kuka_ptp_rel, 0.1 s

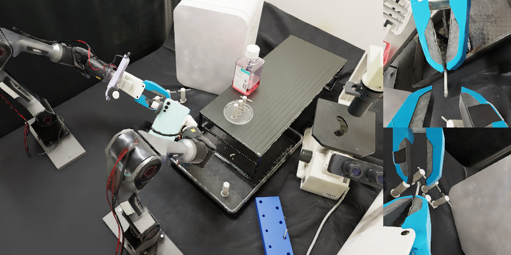R joints -3 88 -35 -90 -59 133, 332 -38 132, 42 82 -38, 71 -4 70, 2. L joints -5 79 -32 88 -44 136, 329 8 136, 46 -76 -47, -68 4 -73, 30. Camera -108 -562 904, 44 44 -79, 71 -71 0

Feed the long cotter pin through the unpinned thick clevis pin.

R: GRIP(0.0)
L: PTP_REL {A1 0.01, A2 0.16, A3 -0.09, A4 -0.04, A5 -0.08, A6 -0.14}
L: GRIP(0.0)
